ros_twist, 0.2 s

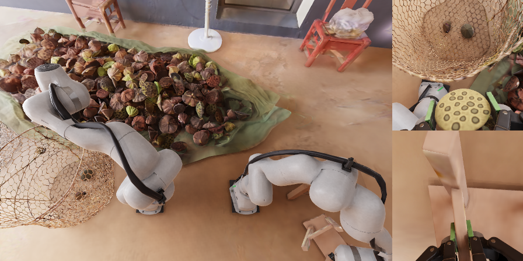R -385 -732 121, 13 -44 -89, 82 55 -15, 18. L 169 565 502, -25 17 -95, 92 34 -19, 78. Camera -195 33 1257, 46 -2 -89, 0 -100 2

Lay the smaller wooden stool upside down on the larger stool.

right_twist: {linear: {x: 0.056, y: -0.096, z: 0.015}, angular: {x: 0.79, y: 0.41, z: 0.03}}
right_gripper: {position: 0.000}
left_twist: {linear: {x: -0.127, y: 0.282, z: -0.054}, angular: {x: -0.05, y: -0.12, z: 0.58}}
left_gripper: {position: 0.038}
